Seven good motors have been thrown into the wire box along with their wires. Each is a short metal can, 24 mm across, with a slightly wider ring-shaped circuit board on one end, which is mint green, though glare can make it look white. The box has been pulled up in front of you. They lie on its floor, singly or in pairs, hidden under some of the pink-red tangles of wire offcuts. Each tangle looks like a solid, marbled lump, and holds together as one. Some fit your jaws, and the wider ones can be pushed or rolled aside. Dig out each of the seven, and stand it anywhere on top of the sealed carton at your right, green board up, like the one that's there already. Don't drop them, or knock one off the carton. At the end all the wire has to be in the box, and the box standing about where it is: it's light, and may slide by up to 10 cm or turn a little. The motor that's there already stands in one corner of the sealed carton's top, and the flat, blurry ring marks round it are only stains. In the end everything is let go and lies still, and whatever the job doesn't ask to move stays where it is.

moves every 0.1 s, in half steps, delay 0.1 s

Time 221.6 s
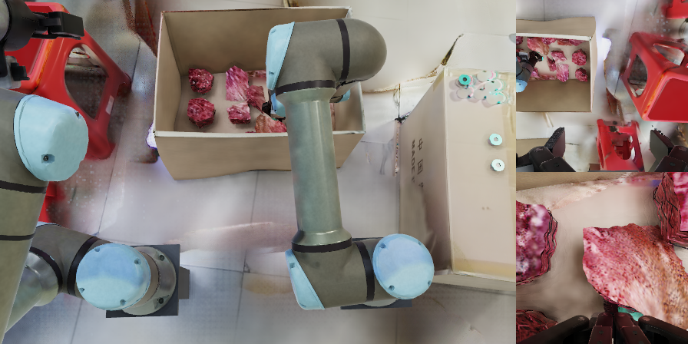C573 R522837402506598480401508510000 L418644356499588547400501496088

R508496470494502498500
R506494470494500500500
R508494470494500498500
R508496470492500498500
R505496480
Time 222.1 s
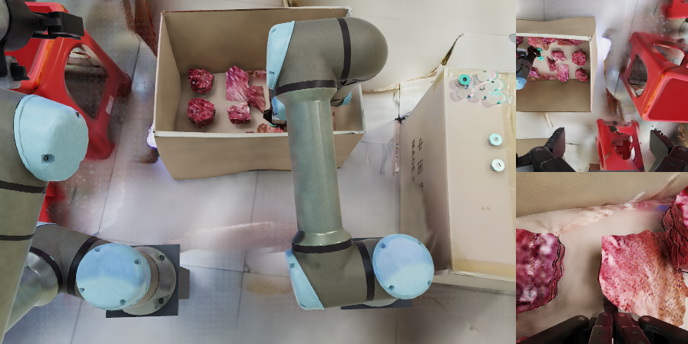C573 R524837394507596475401510510000 L418644356499588547400501496088

R500474498
R497452516
R492432528502496502540
R490426533504492502540
R488434535506480506540
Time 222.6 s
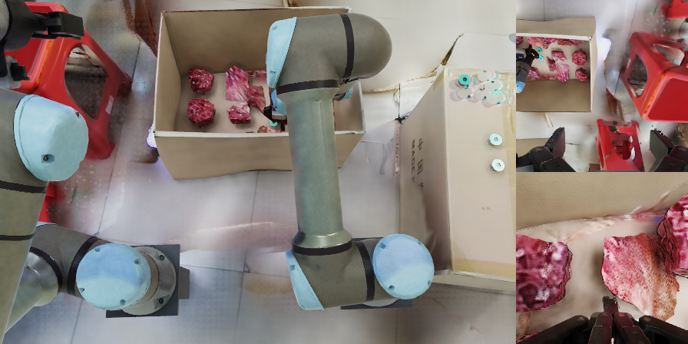C573 R524831394508596473401511509001 L418644356499588547400501496088

R486448535508472508532
R484460533509466511519
R484458535511466511506
R484458535509468511500
R484460535509468511500
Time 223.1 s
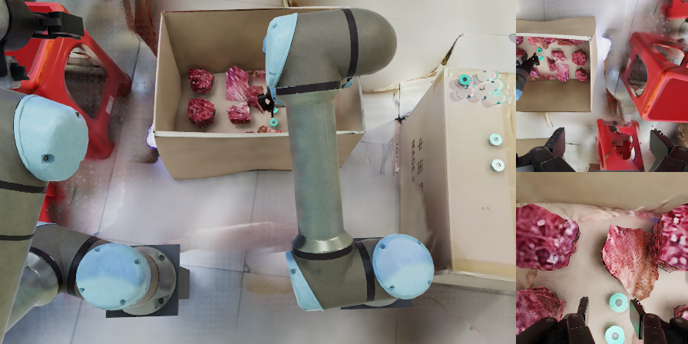C573 R520818402506598481401504486046 L418644356499588547400501496088

R489474523506480508500
R495486512504490504500
R500496502
R502496502
R500496504
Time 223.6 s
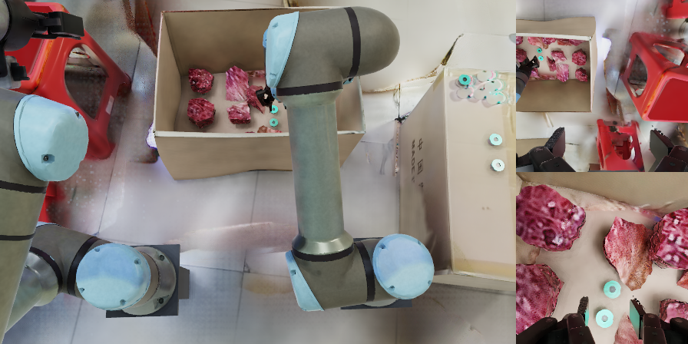C573 R519815406504599484403500475046 L418644356499588547400501496088

R500496504
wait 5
R498508498500516500500
R498516496500530500500
R496524494500540500500
R496526492500540500500
R494528492500540500500
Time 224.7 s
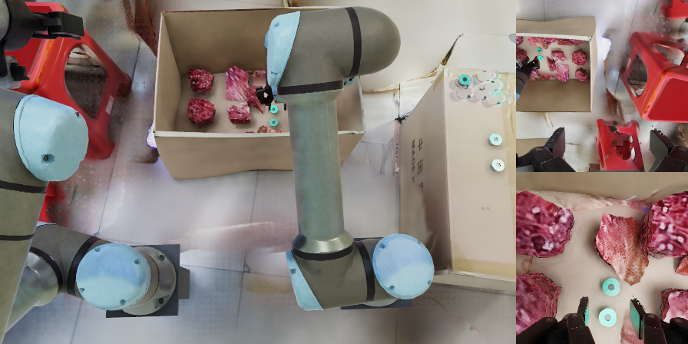C573 R518816406502599485401500489046 L418644356499588547400501496088

R497528490498540500500
R497528488498538500500
R497528490498540500500
R496528492500540500500
R497530490498540500500
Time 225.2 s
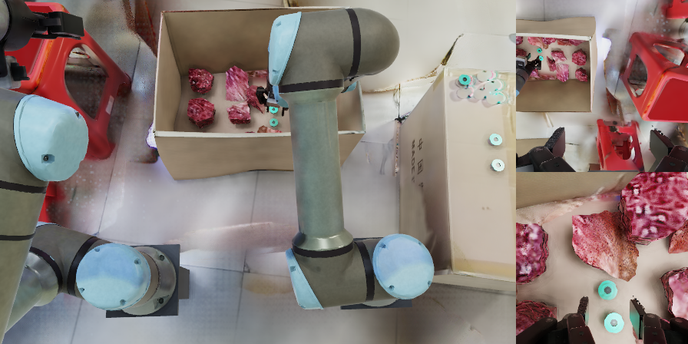C573 R517821405497599485402500521046 L418644356499588547400501496088

R496532492500528500500
R497536490498518500500
R498536494500510500500
R498534492498508500500
R498530494500506500500
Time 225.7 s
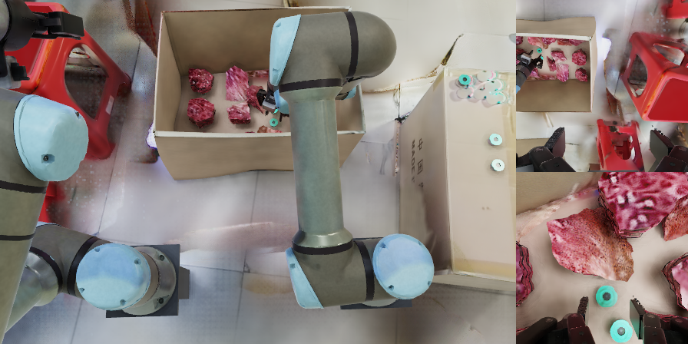C573 R516828404494599486409500541046 L418644356499588547400501496088

R498526494
R498526494
R498524494
R498524494
R498520494
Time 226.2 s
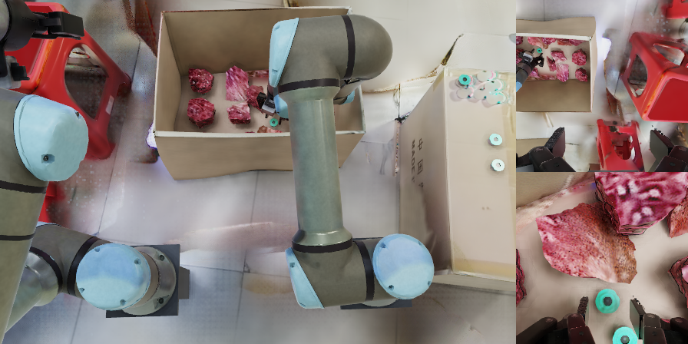C573 R516833404494599487410500543046 L418644356499588547400501496088

R498520494
R498518494
R498518494
R500516494
R498514494
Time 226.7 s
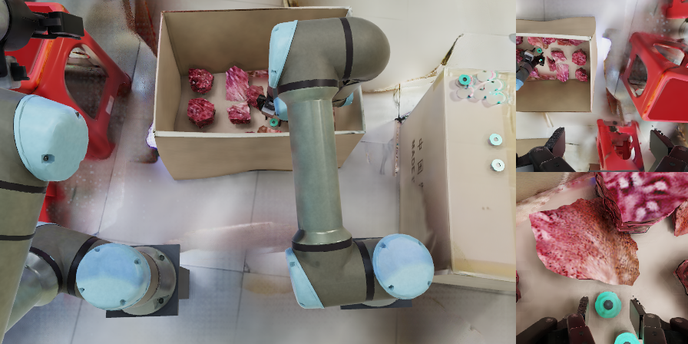C573 R516836403494599487410500543046 L418644356499588547400501496088

R498514494
R498512496
R500512496
R500510494
R500512494
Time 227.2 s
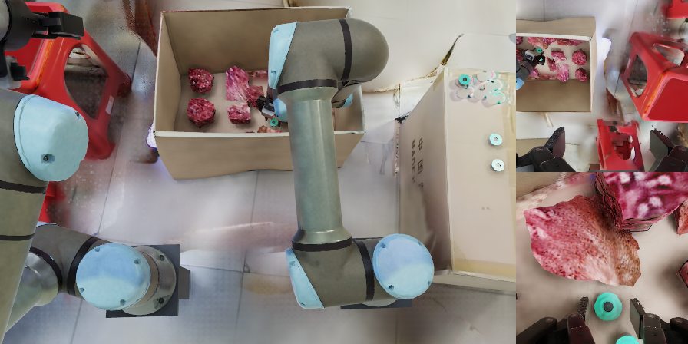C573 R516838403494599487410500543046 L418644356499588547400501496088

R498510494
R498512494
R498510494
R500510494
R500510496
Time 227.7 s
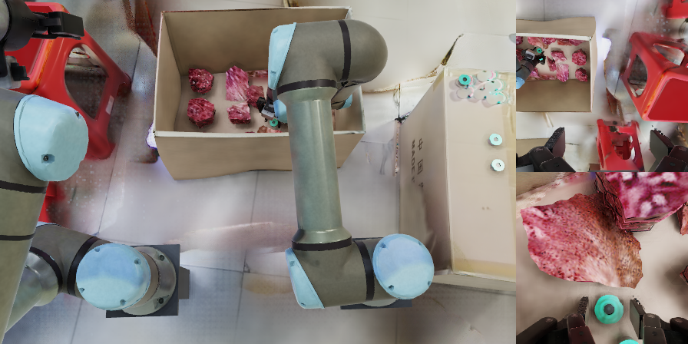C573 R516839403494599487410500543046 L418644356499588547400501496088

R500510496
R498510496
R498510494
R498510494
R500508494498500500460
